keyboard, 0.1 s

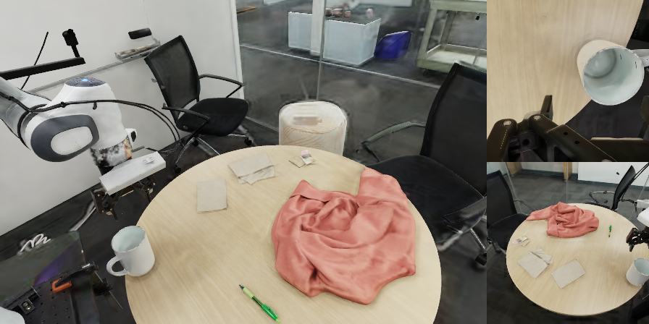R -332 541 546, -3 100 -2, -73 -3 -68, 88. Camera 745, -5 60 80, 100 9 0

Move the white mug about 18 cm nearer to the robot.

> x1
